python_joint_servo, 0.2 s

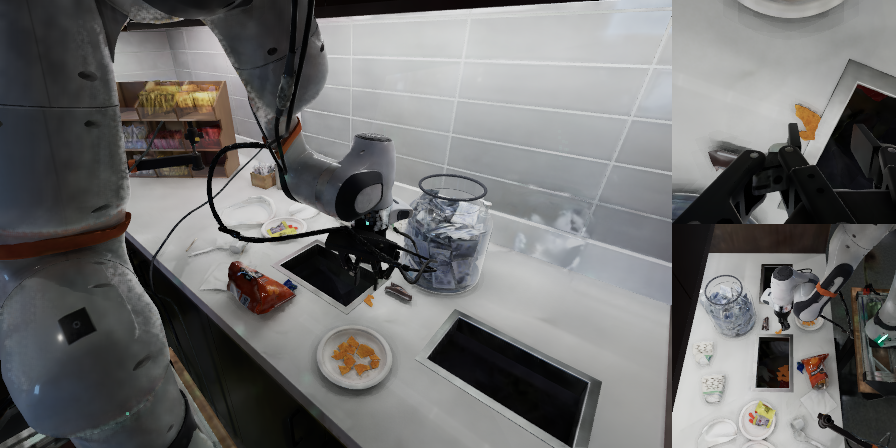R joints 0 10 4 -142 2 154 -21, 482 38 71, 2 2 -100, -39 92 1, 43. Camera 16 -346 574, 60 62 -50, 72 -70 -1
arm.servo_j([-0.006, 0.166, 0.078, -2.477, 0.026, 2.682, -0.364])
arm.gripper.move(0.043)

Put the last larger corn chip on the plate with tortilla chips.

arm.servo_j([0.005, 0.239, 0.072, -2.406, -0.021, 2.663, -0.397])
arm.gripper.move(0.044)
